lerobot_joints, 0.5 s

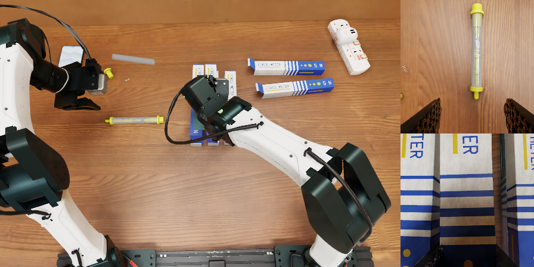R joints 39 111 78 -32 16 37, 380 -4 85, 48 4 -87, -2 -100 -5, 32. L joints 16 123 115 -87 26 108, 401 291 159, 5 -44 -90, -100 0 -6, 50. Camera 68 26 801, 34 0 -94, -3 -100 -1
{"right_j1.pos": 39.3, "right_j2.pos": 110.9, "right_j3.pos": 77.6, "right_j4.pos": -32.2, "right_j5.pos": 16.2, "right_j6.pos": 37.1, "right_grip.pos": 33, "left_j1.pos": 16.2, "left_j2.pos": 123.0, "left_j3.pos": 114.9, "left_j4.pos": -86.6, "left_j5.pos": 25.6, "left_j6.pos": 108.3, "left_grip.pos": 52}

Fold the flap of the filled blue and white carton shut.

{"right_j1.pos": 39.2, "right_j2.pos": 112.3, "right_j3.pos": 77.3, "right_j4.pos": -32.0, "right_j5.pos": 18.9, "right_j6.pos": 37.5, "right_grip.pos": 30, "left_j1.pos": 16.3, "left_j2.pos": 124.9, "left_j3.pos": 114.6, "left_j4.pos": -86.4, "left_j5.pos": 23.8, "left_j6.pos": 108.4, "left_grip.pos": 52}
